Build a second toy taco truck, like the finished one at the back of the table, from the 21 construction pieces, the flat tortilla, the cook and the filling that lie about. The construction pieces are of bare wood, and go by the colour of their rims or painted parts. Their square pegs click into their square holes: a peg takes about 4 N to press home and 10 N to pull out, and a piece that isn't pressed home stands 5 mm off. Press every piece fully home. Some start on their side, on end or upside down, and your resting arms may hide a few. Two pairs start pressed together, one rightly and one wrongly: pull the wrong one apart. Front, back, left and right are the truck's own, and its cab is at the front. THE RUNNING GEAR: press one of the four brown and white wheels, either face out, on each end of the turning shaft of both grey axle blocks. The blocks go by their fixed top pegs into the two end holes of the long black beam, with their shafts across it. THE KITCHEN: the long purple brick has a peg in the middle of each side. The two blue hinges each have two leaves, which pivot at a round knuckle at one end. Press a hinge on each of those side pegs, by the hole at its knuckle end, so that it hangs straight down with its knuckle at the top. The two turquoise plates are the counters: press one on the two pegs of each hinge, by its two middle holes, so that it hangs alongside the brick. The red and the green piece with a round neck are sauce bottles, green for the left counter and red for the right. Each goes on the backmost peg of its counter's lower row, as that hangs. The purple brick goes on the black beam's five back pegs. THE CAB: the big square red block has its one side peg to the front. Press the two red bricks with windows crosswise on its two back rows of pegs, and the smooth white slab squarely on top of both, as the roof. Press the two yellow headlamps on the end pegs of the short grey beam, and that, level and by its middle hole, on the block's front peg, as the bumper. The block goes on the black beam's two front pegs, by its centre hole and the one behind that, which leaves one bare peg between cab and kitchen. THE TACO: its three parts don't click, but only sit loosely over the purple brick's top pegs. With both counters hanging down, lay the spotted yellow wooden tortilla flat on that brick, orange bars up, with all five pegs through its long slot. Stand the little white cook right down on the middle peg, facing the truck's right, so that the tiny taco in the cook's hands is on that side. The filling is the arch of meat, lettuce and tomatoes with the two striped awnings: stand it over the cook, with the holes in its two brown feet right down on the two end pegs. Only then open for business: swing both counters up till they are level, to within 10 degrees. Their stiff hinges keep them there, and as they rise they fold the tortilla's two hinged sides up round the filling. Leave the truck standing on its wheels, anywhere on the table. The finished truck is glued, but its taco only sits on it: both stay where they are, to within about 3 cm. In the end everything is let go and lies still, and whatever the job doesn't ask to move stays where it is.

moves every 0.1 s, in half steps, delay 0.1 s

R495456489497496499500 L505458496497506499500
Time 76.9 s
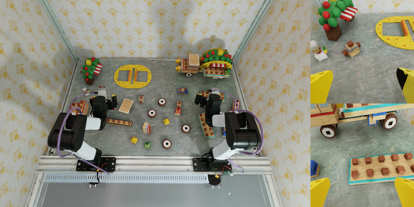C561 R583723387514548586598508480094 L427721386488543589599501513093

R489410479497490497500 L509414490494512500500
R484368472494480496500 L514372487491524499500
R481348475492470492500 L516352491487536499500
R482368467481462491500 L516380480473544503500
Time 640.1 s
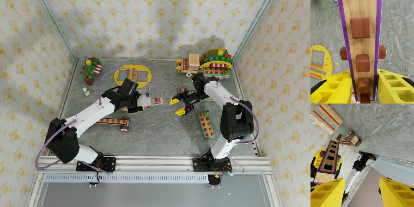C561 R525700354418554480553557437050 L483701362543585531510530405031

R436512503565498485500 L391512442455514554490
R433506507567498489500 L384518441454514554490
R433502511570498490500 L381514440454512556490
R432500514570498492500 L379508440455512554490
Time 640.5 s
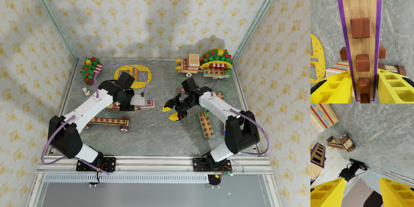C561 R516705348426566488563563455050 L471701359524595518502518402031

R432496514570500492500 L378504439455512554490
R437490516568502495500 L376506437461510542490
R443484520563502500500 L375506436467510529490
R447478524559504501500 L377506435473508518490
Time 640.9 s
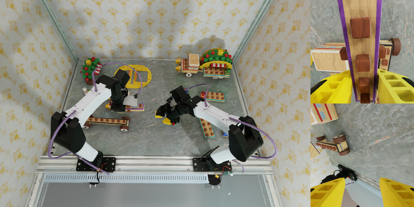C561 R508709343434575499573564476050 L457703358505600508498508400031

R439478521562502502500 L397508431477510512490
R432478514565500501500 L420504434480512509490
R427478507568498502500 L441504438481512506490
R426476510571500503500 L446510445480510504490
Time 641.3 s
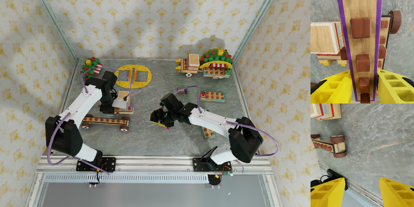C561 R501712340440579511579561494050 L443705355500600505497505400031

R425476512571500505500 L447512446482508503490
R424478515571500505500 L449510452486506502490
R424482515571498503500 L462516457487506501490
R425482512571498503500 L477520462487508501490
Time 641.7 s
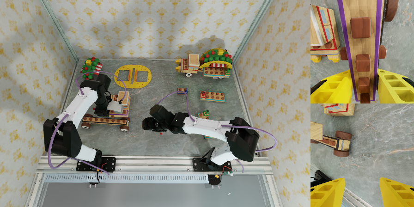C561 R491714336444578527583554516050 L436709352499600502497502400031

R423478509569498503500 L488528466487508501490
R422474507570498505500 L490530467489506500490
R420468506569498508500 L491520469489504500490
R415460505569498510500 L491506469489504500490
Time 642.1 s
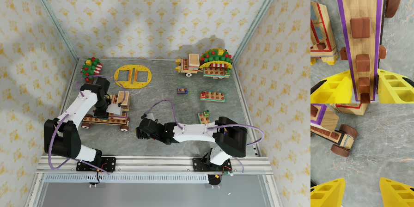C561 R483719332450575543586537536050 L435714352499600501495501400031

R410450503568496512500 L492496471489504500490
R405444501567496515500 L491494469487504499490
R425436508552500521500 L491494465485504500490
R431438505548502521500 L491494463485504500490
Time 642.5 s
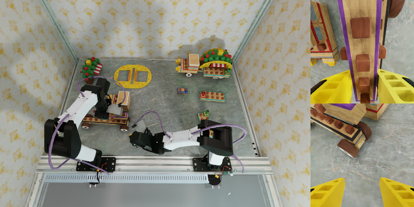C561 R475723329452567557584517551050 L435714352499600503495503400031

R435438506544502523500 L491494465485502500490
R432442498543500521500 L493494464485500500490
R445446497534500523500 L495496467487500499490
R452444499530502524500 L499496472488500498490
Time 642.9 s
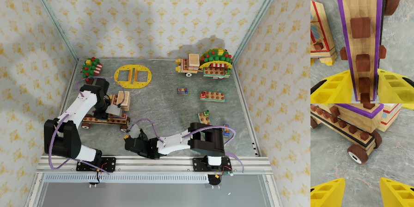C561 R469723328452558565582505557050 L434714351498600501494501400031

R452442499528504525500 L500498480491500499490
R450446495525502524500 L503498486493500499490
R453448492524502525500 L504500494
R456450493524502525500 L504500500
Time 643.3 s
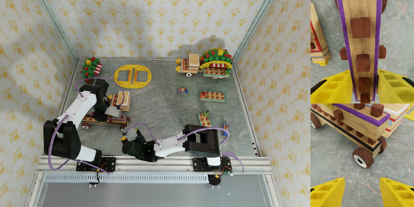C561 R466723327451553569581497559050 L434714348498600496493496400031

R456450495524502525500 L503500503
R458450494521502524500 L502500504
R464448496515504526500 L502500504
R468446496512504528500 L502500504
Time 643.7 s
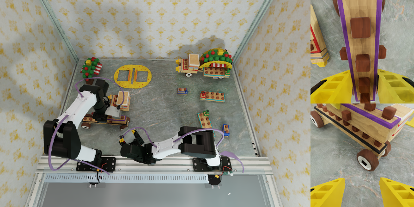C561 R463724327451549572579491561050 L434714347499600496493496400031

R472446496508504529500 L502500504
R474450496508504529500 L502500504
R474452496508506529500 L502500504
R476452495506506530500 L502500504
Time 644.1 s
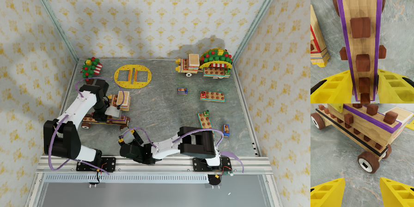C561 R462723327450547573579490560050 L434714347499600496493496400031

R479458496505504526500 L502500504
R480464500503504523500 L502500504
R484470503501504519500 L502500504
R487478501500502515500
